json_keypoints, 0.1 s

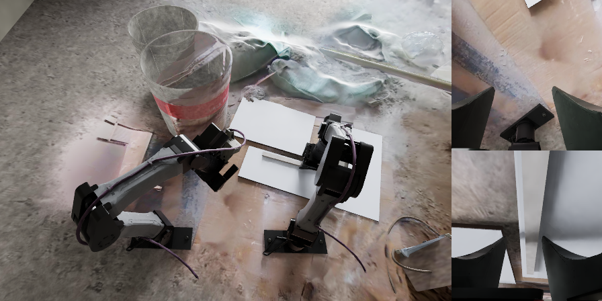R 308 -300 24, 5 -2 -100, -95 30 -6, 53. L 172 58 143, 28 -30 -91, -72 -69 1, 86. Camera -187 -4 896, 53 2 -85, 3 -100 -1
{"right": {"points": [301.0, -297.8, 143.4, 342.3, -310.9, 25.7, 272.8, -289.0, 21.4]}, "left": {"points": [138.3, 93.7, 253.0, 133.3, 20.9, 143.9, 209.8, 94.6, 143.0]}}

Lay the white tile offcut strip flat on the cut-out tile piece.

{"right": {"points": [294.2, -297.4, 129.6, 311.6, -302.6, 9.8, 279.5, -292.8, 9.4]}, "left": {"points": [138.3, 93.7, 252.9, 133.1, 20.6, 143.8, 210.1, 94.8, 142.8]}}
